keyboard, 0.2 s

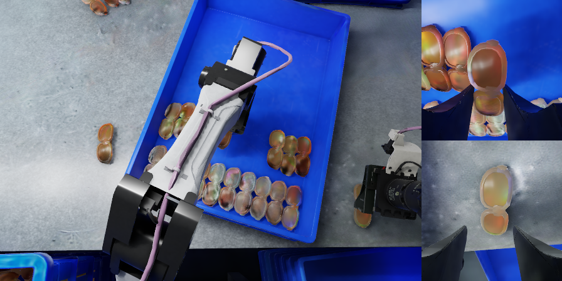R 394 650 77, 2 96 26, 99 1 -13, 55. L 64 633 257, 11 96 27, 95 -3 -30, 34. Camera 706, 4 94 33, 100 -4 0

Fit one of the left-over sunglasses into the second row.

L> d1 x11
